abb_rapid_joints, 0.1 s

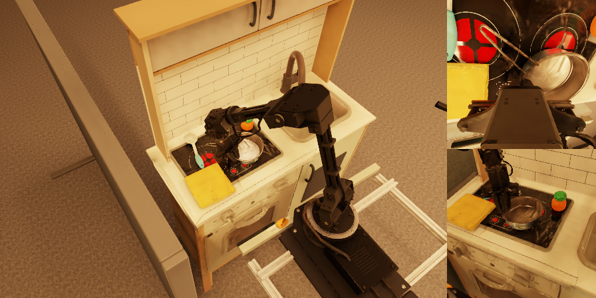R joints 21 25 17 -13 63 18, 289 73 95, -16 -30 -94, 20 -94 26, 6. Camera -172 385 853, 52 -31 -79, -52 -86 0
MoveAbsJ [21.0,24.9,16.6,-13.3,62.7,17.7], vmax, fine, tool0;
g_MoveTo 6.1;

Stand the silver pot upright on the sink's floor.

MoveAbsJ [21.1,20.3,15.5,-12.8,67.3,16.4], vmax, fine, tool0;
g_MoveTo 0.0;
